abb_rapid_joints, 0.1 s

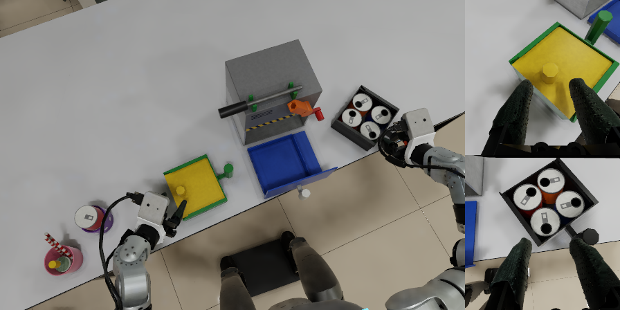R joints -7 -67 -13 6 66 65 4, 309 -358 119, 64 -3 -77, -6 -100 -2, 40. L joints -25 59 -6 -11 -34 56 -38, 338 168 102, 59 -51 -63, -65 -76 0, 37. Camera 175 81 869, 28 -10 -96, -33 -94 0
T_ROB_R: MoveAbsJ [-6.6,-67.0,-12.7,5.8,66.4,65.1,4.3], vmax, fine, tool0;
T_ROB_R: g_MoveTo 39.8;
T_ROB_L: MoveAbsJ [-24.5,59.5,-6.3,-11.4,-33.7,56.3,-37.5], vmax, fine, tool0;
T_ROB_L: g_MoveTo 37.0;

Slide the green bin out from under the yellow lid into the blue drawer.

T_ROB_R: MoveAbsJ [-10.8,-64.8,-9.9,0.8,68.9,68.6,2.2], vmax, fine, tool0;
T_ROB_R: g_MoveTo 39.9;
T_ROB_L: g_MoveTo 36.4;
